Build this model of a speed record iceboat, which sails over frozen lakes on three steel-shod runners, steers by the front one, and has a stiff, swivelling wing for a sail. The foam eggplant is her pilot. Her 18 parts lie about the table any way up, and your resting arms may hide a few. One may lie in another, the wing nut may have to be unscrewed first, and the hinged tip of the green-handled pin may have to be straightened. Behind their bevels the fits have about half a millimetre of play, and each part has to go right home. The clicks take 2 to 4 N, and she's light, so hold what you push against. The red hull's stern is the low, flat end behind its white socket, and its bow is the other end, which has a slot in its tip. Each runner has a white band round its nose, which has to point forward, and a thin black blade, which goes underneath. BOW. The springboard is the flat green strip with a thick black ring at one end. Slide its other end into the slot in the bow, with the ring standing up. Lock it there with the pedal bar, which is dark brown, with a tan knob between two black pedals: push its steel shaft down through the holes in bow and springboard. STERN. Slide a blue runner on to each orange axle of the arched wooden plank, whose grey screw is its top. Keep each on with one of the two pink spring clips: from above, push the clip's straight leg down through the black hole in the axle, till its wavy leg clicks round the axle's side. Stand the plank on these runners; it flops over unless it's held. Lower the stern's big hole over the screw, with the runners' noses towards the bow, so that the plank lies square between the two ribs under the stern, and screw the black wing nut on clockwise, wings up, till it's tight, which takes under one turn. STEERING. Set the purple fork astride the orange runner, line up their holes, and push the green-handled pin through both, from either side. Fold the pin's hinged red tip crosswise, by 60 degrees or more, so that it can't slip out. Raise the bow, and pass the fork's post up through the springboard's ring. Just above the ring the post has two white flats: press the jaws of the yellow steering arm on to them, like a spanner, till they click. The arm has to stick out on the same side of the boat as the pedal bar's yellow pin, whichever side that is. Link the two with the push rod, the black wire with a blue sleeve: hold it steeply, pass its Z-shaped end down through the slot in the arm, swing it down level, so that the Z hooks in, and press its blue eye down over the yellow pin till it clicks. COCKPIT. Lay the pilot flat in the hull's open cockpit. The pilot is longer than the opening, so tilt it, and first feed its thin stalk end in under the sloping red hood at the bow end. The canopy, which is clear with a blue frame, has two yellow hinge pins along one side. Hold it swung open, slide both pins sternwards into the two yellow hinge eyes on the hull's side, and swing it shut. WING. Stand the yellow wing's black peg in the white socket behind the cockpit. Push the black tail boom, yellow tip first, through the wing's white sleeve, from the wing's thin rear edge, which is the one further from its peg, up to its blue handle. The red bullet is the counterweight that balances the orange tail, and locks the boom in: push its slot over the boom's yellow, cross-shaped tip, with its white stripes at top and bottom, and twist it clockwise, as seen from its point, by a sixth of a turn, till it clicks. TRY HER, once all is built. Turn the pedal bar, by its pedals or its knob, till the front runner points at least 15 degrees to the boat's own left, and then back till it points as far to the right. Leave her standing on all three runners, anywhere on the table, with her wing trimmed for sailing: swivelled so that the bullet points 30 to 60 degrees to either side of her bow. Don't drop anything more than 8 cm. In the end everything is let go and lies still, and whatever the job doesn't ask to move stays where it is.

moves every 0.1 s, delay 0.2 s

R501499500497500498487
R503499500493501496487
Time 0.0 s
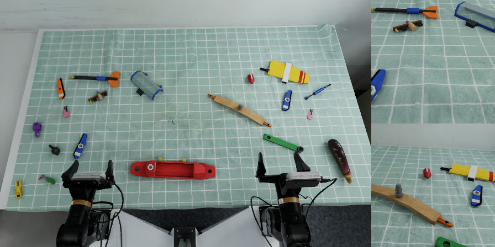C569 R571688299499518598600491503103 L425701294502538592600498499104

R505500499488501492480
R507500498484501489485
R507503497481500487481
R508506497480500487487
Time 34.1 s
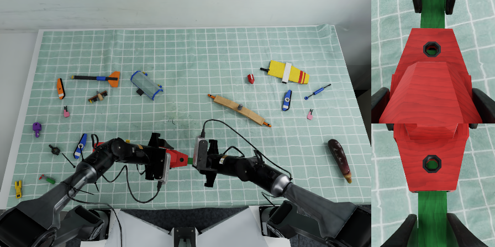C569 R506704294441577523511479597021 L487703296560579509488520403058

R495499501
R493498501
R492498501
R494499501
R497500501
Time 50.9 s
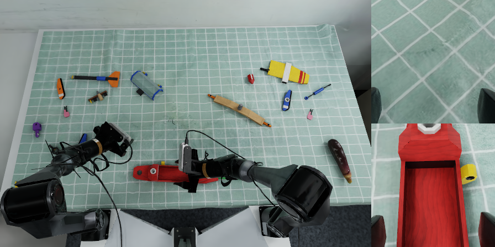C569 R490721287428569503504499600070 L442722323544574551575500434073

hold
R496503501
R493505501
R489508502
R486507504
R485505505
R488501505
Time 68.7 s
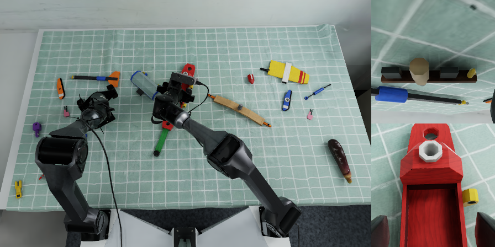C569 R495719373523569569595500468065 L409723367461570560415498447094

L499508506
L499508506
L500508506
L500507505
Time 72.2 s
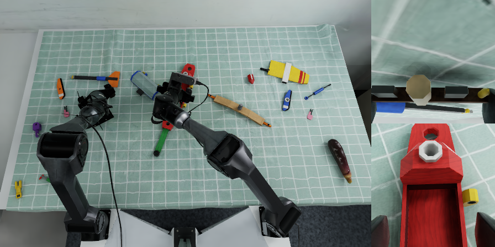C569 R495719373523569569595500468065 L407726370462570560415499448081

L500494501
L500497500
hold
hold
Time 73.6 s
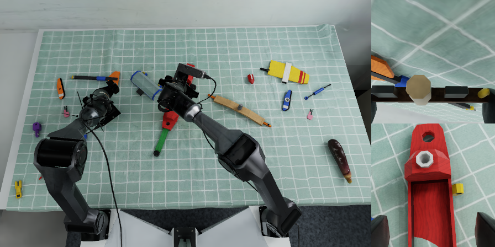C569 R497703368511580559593512466065 L416719368470573561422518440081

R516477477487505518500 L547496488502494477490
R514480477487505519500 L546496488502494477490
R513483476488505519500 L545496488502493476490
R511487476488506519500 L545495488502493476490
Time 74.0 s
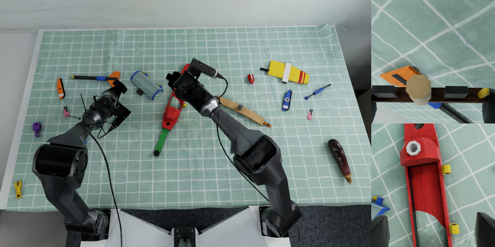C569 R501694361497588547587525458065 L429717365483577561433536435081

R509488477489506519500 L545495489501493476490
R506490479489506520500 L544494489501493476490
R504491480490507520500 L542493489501492476490
R502493481490507520500 L540492489501492476490
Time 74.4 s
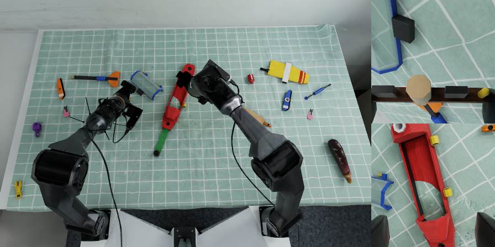C569 R505688352481592535577536448065 L443714361497579562451553431081

R501494482490507520500 L539491490501492477490
R500496483490507521500 L538490490501491477490
R499497484489508521500 L537490490501490477490
R498499486489508520500 L535490490500489477490
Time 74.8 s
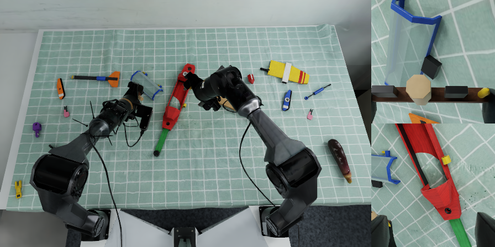C569 R506685345463589526564544437065 L455711358511577563473563427081

R497501488490508520500 L533489490499489476490
R497503491490509520500 L531489491499488477490
R497505493490509520500 L529490491499488477490
R497509496490510520500 L526491491498487477490
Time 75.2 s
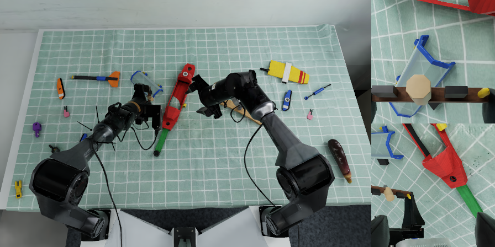C569 R505684339446582518548548426065 L466708355521574564498566425081

R498511498490510520500 L524491491497487478490
R499517502491511520500 L522492491497486478490
R500521506491512520500 L521493491496486478490
R502530510492513518500 L518494491496486479490
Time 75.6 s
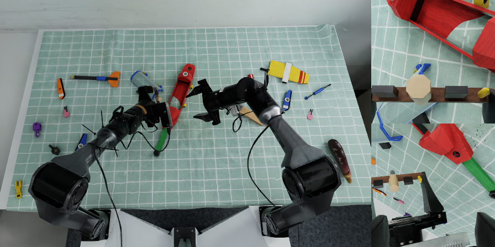C569 R504687337433573515532546418065 L473705352528570566520563425081

R505540514493514516500 L516495491496486481490
R506537513494512511500 L511497494497489486490
R508537512495511507500 L510499493496487486490
R509536511496510505500 L510500492495486485490
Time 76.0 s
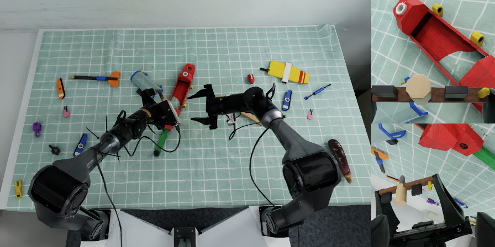C569 R504696339421558520510544411065 L479704349533567567545551427081

R508529507497507503500 L510501490494484484490
R507520505497505501500 L509503490493483484490
R506512503498503499500 L507506489492483485490
R505510502498503499500 L505508488491482485490
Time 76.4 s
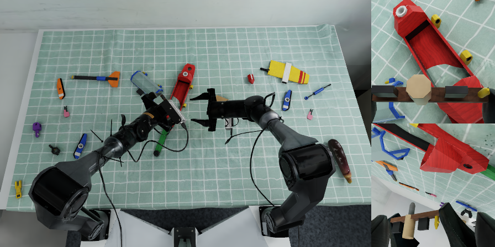C569 R505702341420555523503543410065 L484704346534565568564537433081

R505510502497503499500 L503512487490482486490
R505510501497503499500 L501515487490482487490
R504509501498502499500 L500519486489481488490
R503506501 L499522485488480489490
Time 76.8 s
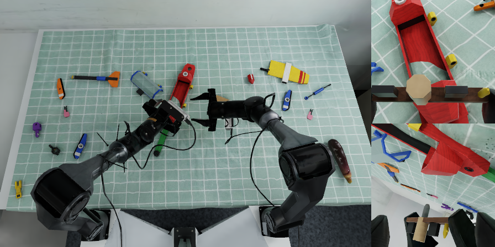C569 R505703342420555524502543410065 L486706341532567567580518444081

R501503501 L498519489491486493490
L496522491493489496490
L496523492494491498490
L497523492494491498490
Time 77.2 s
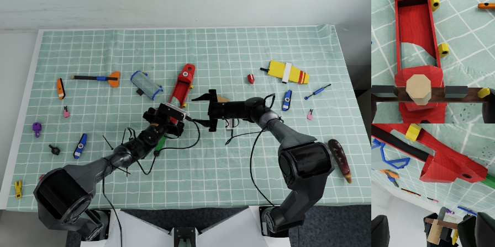C569 R506705342421556524501541409065 L487709338529569566590505456081

L497521492495493499490
L497517494496494500490
L496516496497496501490
L497516497498497501490
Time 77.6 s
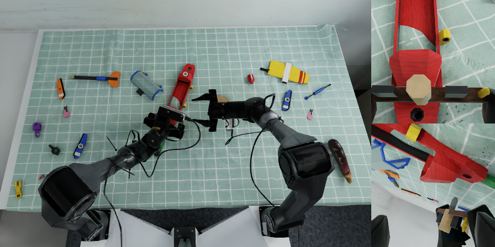C569 R506705342421556524501541409065 L487713336527571565593499463081

L496517498498497501490
L497518498
L497515498
L497512498
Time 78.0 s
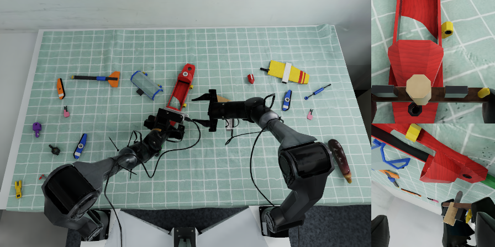C569 R506705342421556524501541409065 L486717335525572564594497466081

L497509498
L497508499
L498508499
L497508499
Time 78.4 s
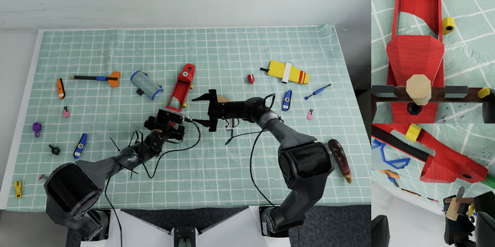C569 R506705342421556524501541409065 L486717335525572564594497466081

L498506499
L499504499
hold
hold
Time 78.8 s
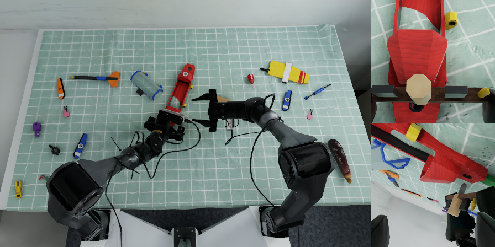C569 R506705342421556524501541409065 L486719335524573564594499466081

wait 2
L498501500501499500490
L496501500502499500490
L495502500503499500490
L495502501504499499490
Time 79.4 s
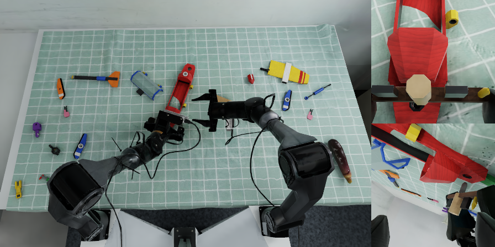C569 R506705342421556524501541409065 L485720335523573565594499467081

L497501501503499499490
hold
hold
hold
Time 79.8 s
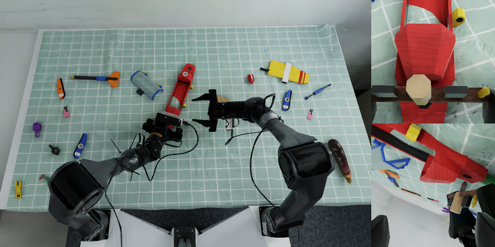C569 R506705342421556524501541409065 L484720335523570567595500468081

hold
L500500500501500500507
L500501500
L500503501
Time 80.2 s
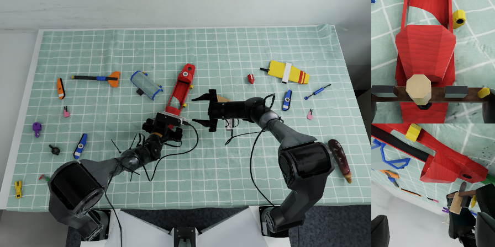C569 R506705342421556524501541409065 L484720335523570568595500468081

L500505501
L500506500
L500507500
L500507501
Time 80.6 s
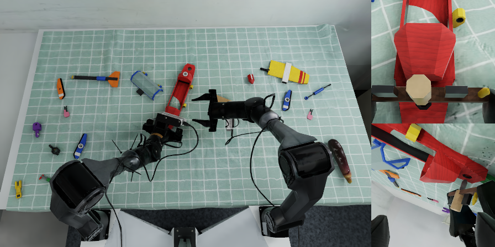C569 R506705342421556524501541409065 L484721335523570568595500468081

L500507501
L500504501
hold
hold
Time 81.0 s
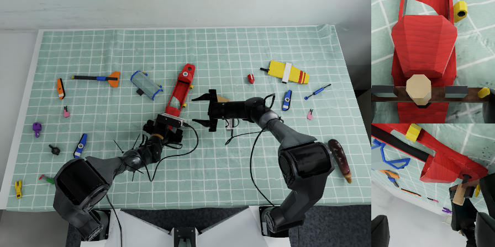C569 R506705342421556524501541409065 L484724335523570568595500468081

hold
hold
L500503501
L500506501
L500505500
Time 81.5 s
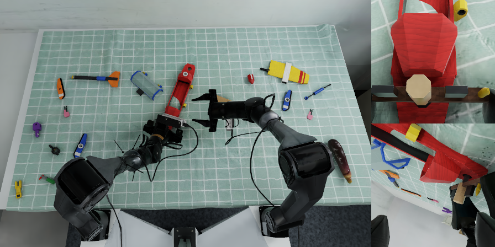C569 R506705342421556524501541409065 L484724335523570568595500468081

L499506500
L500507500
L500506500
L500503500
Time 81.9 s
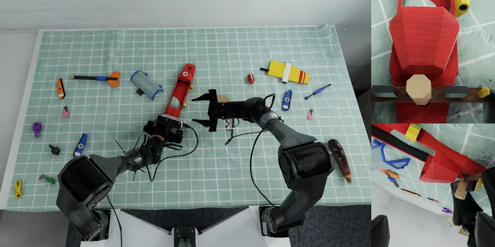C569 R506705342421556524501541409065 L484727335523570568595500468081

hold
hold
hold
L500500500500500500516
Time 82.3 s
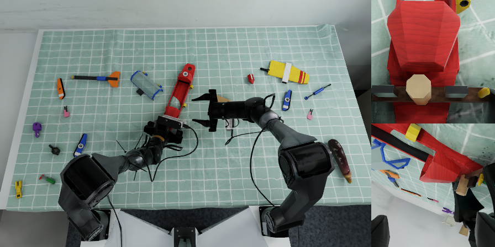C569 R506705342421556524501541409065 L484727335523570568595500468081

L500500500500500500516
L500500500500500500509
hold
hold
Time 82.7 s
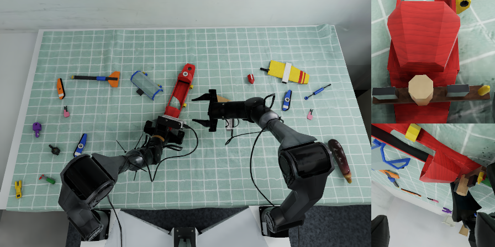C569 R506705342421556524501541409065 L484727335523570568595500468096

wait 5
R506499502502498498493 L499498498
R512498504505496495493 L498496496
R521496508510492490489 L496490490
R529494511514489487492 L495483485
R534493512515488485490 L496481485
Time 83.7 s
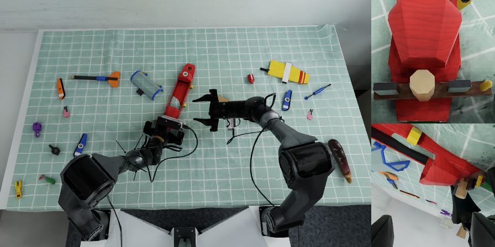C569 R509705343423559524506544411054 L483727334522570568595501468096

R536493510515487484493 L497484486
R537494509515486484491 L499490491
R539494509515486483494 L500494495
R542495510514486482500 L501496497
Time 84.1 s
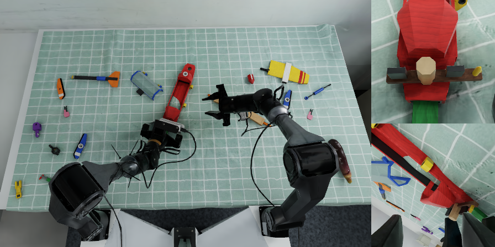C569 R520705347430567524525555420041 L482723330522569568595501468096

R545496510513487481500 L501496498
R546496509512488481500 L501496498
R547497508511488481500 L502496498
R535496506508491486500 L501498498
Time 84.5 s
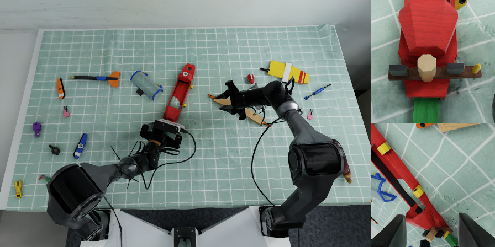C569 R531706350439575525544558432039 L482722330522569569595501468096

R535497505507492486500
R539498506506491485500
R536497505506492486500
R539498506505492485500
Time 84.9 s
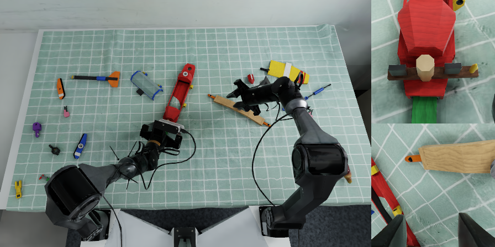C569 R545706353450583526562555443039 L482722329523570568595500468096

R542501505505493484500
R540501505504493485500
R543503504503493484500
R545503505503493484500
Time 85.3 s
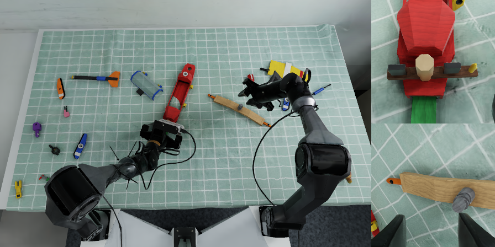C569 R557707355462588527574547452039 L482722329523570568595500468096

R543503504502494485500
R546504504501494484500
R547504504501493483500
R547504503501493483500
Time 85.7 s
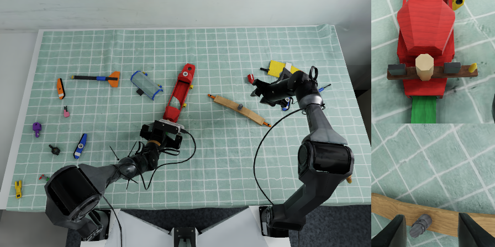C569 R569708357474592528583536458039 L482722329523570568595500468096

R548505503500494484500
R549506504500494484500
R549506505500494484500
R536503503501496488500
